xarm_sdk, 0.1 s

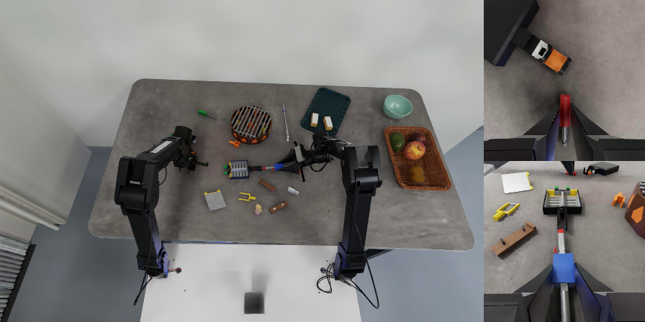R 393 -124 16, -8 87 -49, 100 8 -1, 24. L 392 243 13, 24 -6 -97, -25 -97 -1, 10. Camera -126 47 979, 49 -1 -87, 1 -100 2
right.set_servo_cartesian([393.0, -124.4, 16.2, -178.9, -60.5, 93.8])
right.set_gripper_position(232)
left.set_servo_cartesian([392.3, 243.1, 13.3, -179.7, -14.5, -14.4])
left.set_gripper_position(99)

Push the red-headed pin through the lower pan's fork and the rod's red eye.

right.set_servo_cartesian([393.1, -124.4, 16.4, -179.0, -60.5, 93.8])
right.set_gripper_position(0)
left.set_servo_cartesian([398.5, 236.9, 34.3, -179.3, -14.4, -14.5])
left.set_gripper_position(0)
